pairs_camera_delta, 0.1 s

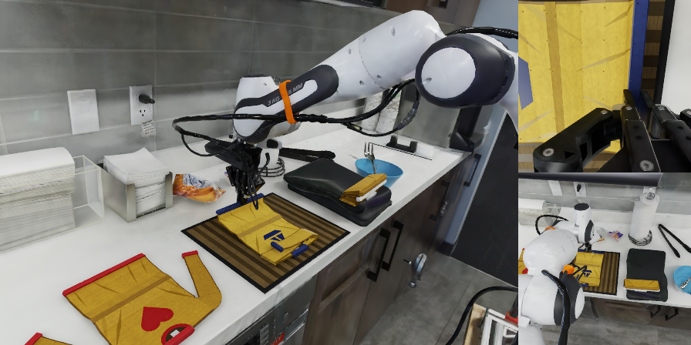R -48 76 996, -12 91 41, -72 -36 59, 11. Camera 538, 11 -91 -41

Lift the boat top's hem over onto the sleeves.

position x=+65 y=-19 z=-67 rotation rx=-0.4 ry=+0.4 rz=-0.7 grip=-11
